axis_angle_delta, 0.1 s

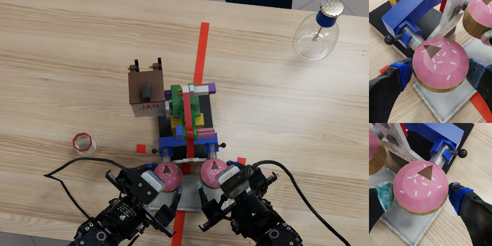R 241 -63 73, 65 56 -52, 67 -74 3, 60. L 223 29 72, 74 -49 -47, -58 -82 -5, 60. Camera 60 -25 895, 32 4 -95, 12 -99 0

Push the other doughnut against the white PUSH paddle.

right position: -1.6 -0.3 -1.0; rotation: -0.46 0.74 0.50 2.1; gripper: 5.8
left position: -1.8 -0.7 -0.9; rotation: 0.06 0.84 -0.54 3.0; gripper: 5.7
